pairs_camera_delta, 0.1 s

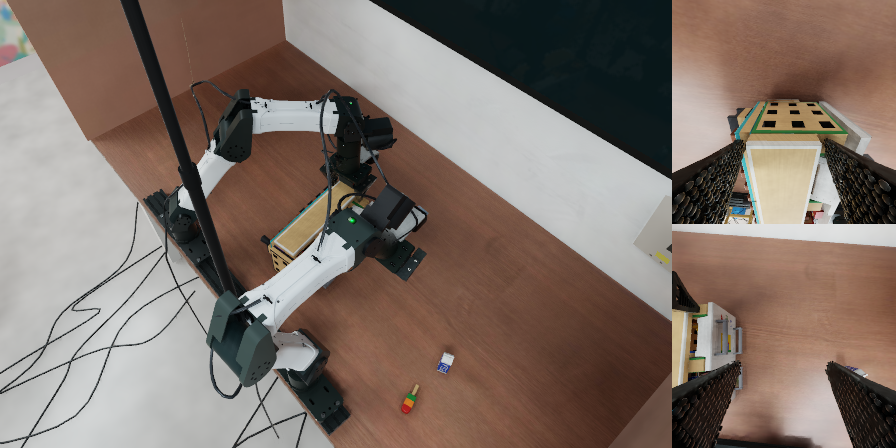R 128 53 992, 40 16 90, 71 57 -41, 90. L 30 -93 1234, 1 59 81, 78 51 -37, 84. Camera 1070, 0 -59 -81

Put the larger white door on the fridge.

R: position x=+0 y=+0 z=+0 grip=+1 | L: grip=-4
